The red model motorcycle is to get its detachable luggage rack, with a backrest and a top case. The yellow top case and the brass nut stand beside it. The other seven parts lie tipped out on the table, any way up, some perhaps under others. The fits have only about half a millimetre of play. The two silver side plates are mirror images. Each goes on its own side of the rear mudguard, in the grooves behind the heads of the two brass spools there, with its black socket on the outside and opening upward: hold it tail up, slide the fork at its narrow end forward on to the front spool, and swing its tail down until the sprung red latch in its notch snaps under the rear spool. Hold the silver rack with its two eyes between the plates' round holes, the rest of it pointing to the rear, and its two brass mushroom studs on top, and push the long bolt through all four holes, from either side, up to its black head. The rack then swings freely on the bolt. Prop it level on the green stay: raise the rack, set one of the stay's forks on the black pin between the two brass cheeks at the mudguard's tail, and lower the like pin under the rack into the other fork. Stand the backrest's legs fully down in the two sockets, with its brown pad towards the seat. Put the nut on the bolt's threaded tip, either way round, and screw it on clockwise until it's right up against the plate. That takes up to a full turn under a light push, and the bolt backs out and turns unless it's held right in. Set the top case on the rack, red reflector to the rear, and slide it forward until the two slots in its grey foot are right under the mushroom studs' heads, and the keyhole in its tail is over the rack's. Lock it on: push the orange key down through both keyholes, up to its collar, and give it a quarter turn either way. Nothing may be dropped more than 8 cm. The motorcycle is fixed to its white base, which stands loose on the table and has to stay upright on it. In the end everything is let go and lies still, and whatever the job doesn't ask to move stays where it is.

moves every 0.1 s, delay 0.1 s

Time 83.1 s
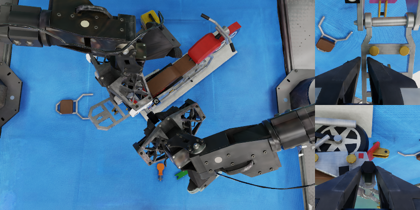C579 R502637265469587538423500436016 L481630277483597485561499421006

R490501511
R490501512
R490501511
R491501511
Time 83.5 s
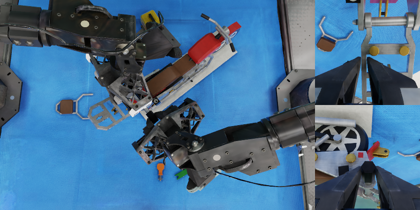C579 R502637266469588537423500436016 L481630277482597486561499421006

R492501510
R492501510
R492501510
R492501510
R492501510
R492501510
R490501512
R488501514
R487502516
R488502514
R490502512
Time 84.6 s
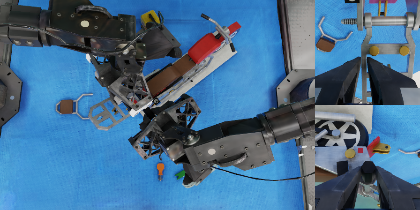C579 R500636268469587537423500436016 L481630277483597485561499421006

R489501513
R489501513
R489502513
R489502513
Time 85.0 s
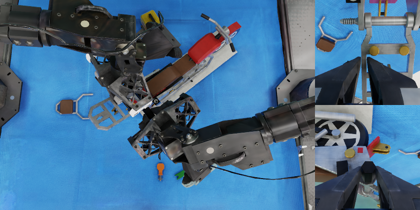C579 R500636268470588537423501436016 L481630277483597485561499421006

R490502513
R490502513
R490502513
R490502513
R490502513
R490502513
R490502513
R490502513
R490502513
R490502513501501501514
R490502513501501501513
R490501513501501502510
R493501506
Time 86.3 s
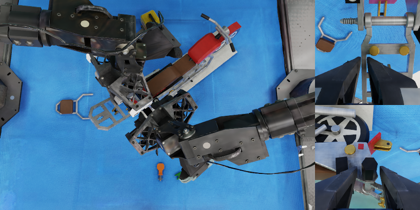C579 R498636270469587538423500436027 L481630277483597485562499421006

R496501504
R497500504
R501489499
R505479494
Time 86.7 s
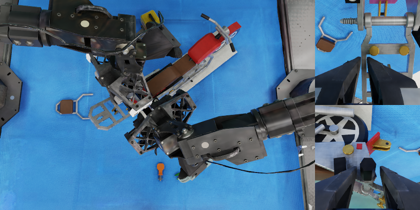C579 R498637270469587538423500436027 L481630277483597485561499421006

R512479485496509501500
R518481474490518503500
R521496466486527503500
R523509460484531502500
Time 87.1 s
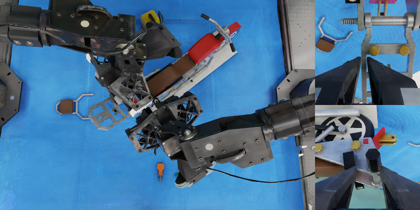C579 R502633268476589537411495455027 L481630277483597485562499421006

R523518460484534501500
R523524462485536499500
R522525464488536497500
R522525463489536496500
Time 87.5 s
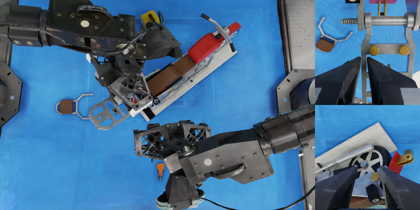C579 R509640259490595530401489502027 L481630277483597485562499421006

R523524462491537496500
R523524461492537495500
R524524460494537494500
R524523460496537494500
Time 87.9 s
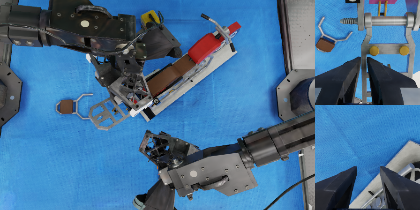C579 R516649250507597522413495550027 L481630277483597485562499421006

R524522457498537494500
R524520454499537494500
R522526459499527496500
R521533466499518498500
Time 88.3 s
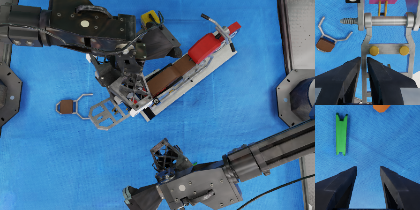C579 R522657239521597516445498583027 L481630277483597485561499421006

R517531478499508499500
R516527488499503499500
R513516493
R511508493
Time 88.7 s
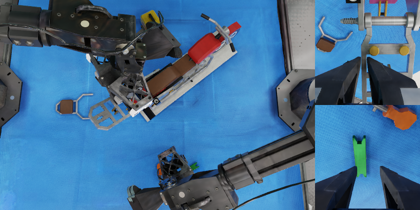C579 R525666236521597513452499587027 L481630277483597485561499421006

R510503493
R510502493
R510501492
R508500493
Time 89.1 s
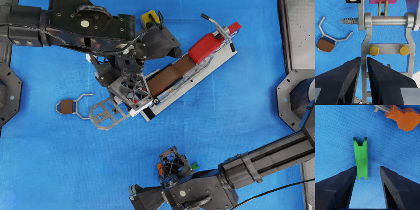C579 R526667235522597513452499588027 L481630277483597485561499421006

R505499495
R502499498
hold
hold
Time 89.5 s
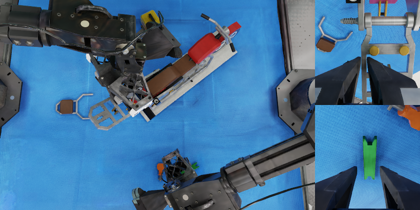C579 R527667234522597513451500587027 L481630277483597485561499421006

hold
R498501500
R497504499
R496507500
R496509500
R496508500
R496504500
R496502500
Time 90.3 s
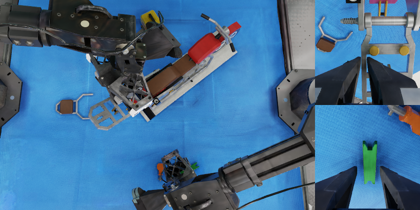C579 R527669234523597513451500587027 L481630277483597485561499421006

R496502500
R496502500
R496501500
R496501501
R497500501
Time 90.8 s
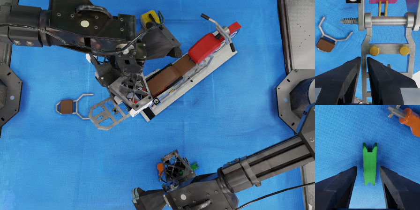C579 R527670234523597513451500587027 L481630277483597485561499421006

R498500501
hold
hold
R499500501500500499473
R499500501500500499473
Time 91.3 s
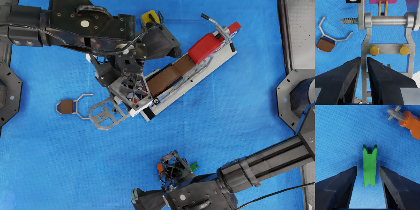C579 R526670234522597513451500587015 L481630277483597485561499421006

R500500501500501500486
R500500501500501500486
R501500501500500499486
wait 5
R500488499
R501476499
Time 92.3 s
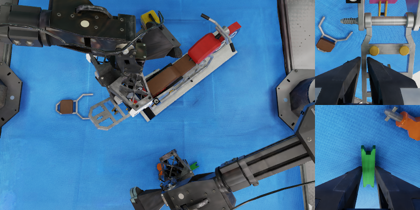C579 R526669234523596513451500587014 L481630277483597485561499421006

R491460505503503505490
R481446510506506511490
R464446521511512519490
R453450530515517524490
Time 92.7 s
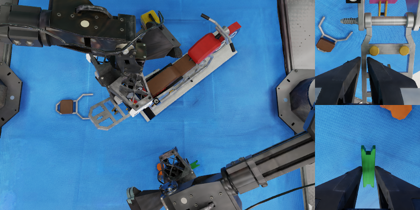C579 R523659237519596518456492589014 L481630277483597485561499421006

R448458537518520528490
R448462538520521530490
R453468534522520531490
R458473530524518530490
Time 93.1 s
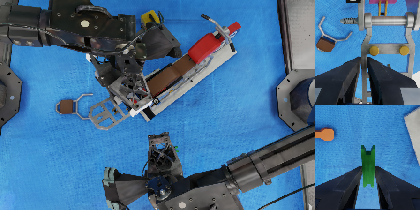C579 R505645251493591541491459591014 L481630277483597485561499421006

R464482525525516530490
R467485519525513531490
R471488512526509533490
R473489509526507534490
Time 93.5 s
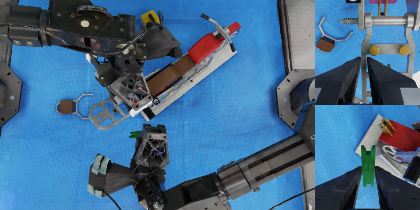C579 R494640260476569568528438573015 L481630277483597485561499421006

R474491510525504535490
R475493513525501535490
R480495511521498530490
R485496505517495524490
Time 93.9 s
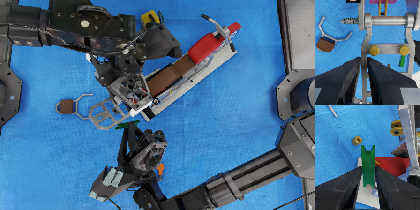C579 R485639265459535584558438554015 L481630277483597485561499421006

R491496500511495514490
R497496498506497506490
R500497497503498502490
R500497496
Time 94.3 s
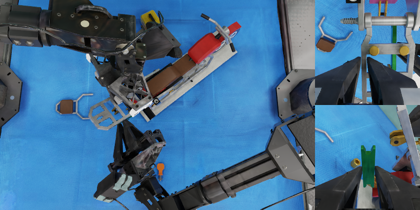C579 R483638266453523585562441551015 L481630277483597485561499421006

R501497496
R501497496
R501498497
R501498497
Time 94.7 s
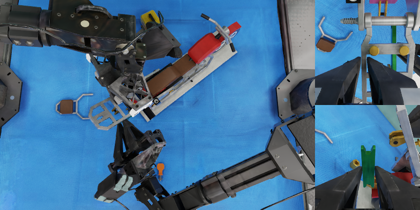C579 R483638266452522585562440550015 L481630277483597485561499421006

R500499498
R500498499
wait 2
R497498505500501501490
R494497509
R492496512
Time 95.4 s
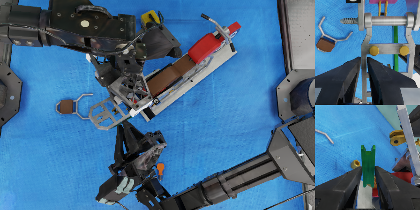C579 R483638265452521585562440550015 L481630277483597485561499421006

R492496513500502502490
R491496514500502502490
R493497511
R495501508
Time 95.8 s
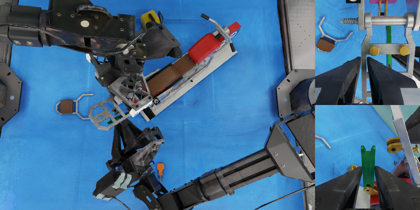C579 R482637268452520585563441550015 L481630277483597485561499421006

R498505506
R499507506501500500490
R499507506
R500506506
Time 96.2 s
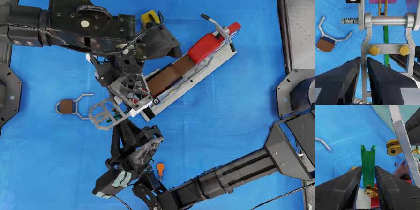C579 R481637269451519585564441550015 L481630277483597485561499421006

R500505506
R499504506
R499504505
R499504505
R499503505
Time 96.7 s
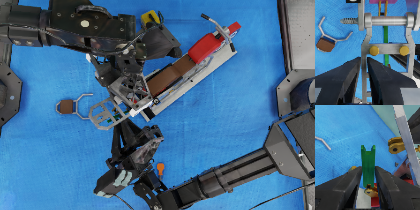C579 R481638269451519585564441549015 L481630277483597485561499421006

R499502504
R500501502
hold
hold
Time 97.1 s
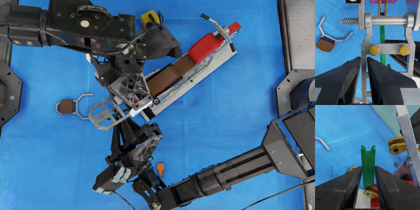C579 R481639270452519586564441549015 L481630277483597485561499421006

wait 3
R501502500
R502504501
R503501502499500501490
R503500502
R503499503
R503499502
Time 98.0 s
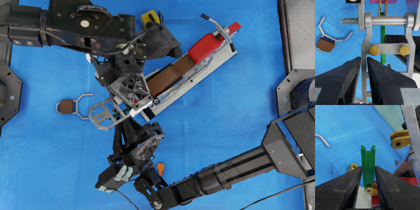C579 R482641271452519585563440549015 L481630277483597485561499421006

R503499502
R503499502
R502499502
R503501502
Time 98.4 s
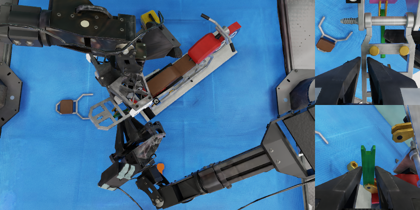C579 R483642272452519585563440549015 L481630277483597485561499421006

R503503502
R503503502
R500500500500500500490
hold
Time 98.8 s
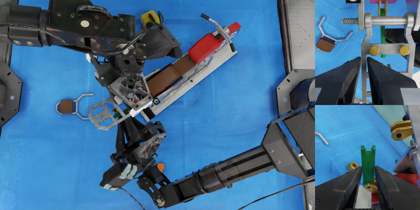C579 R483642271451518585564441549015 L481630277483597485561499421006

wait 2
R501497501495501503490 L498501497502500497495
R502493502491502507490 L496501495505500494495
R502494502492502506490 L495502495505500495495
R502494501494500506490 L496503495506500493495
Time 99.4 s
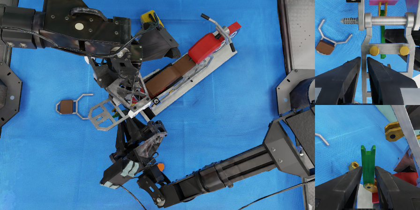C579 R484642272451521585567447551015 L480630276487599489562499421006

R502494501495500507490 L496504496507500491495
R502494501496500506490 L496505496509501489495
R502494501497500504490 L496505497509501489495
R501497501 L498505498508502490495
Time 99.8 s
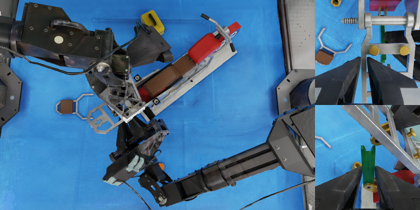C579 R484641272450521584570453553015 L480632276499600498562499422006

R501499501 L500505500507502492495
L500504500504501495495
L500502500
hold
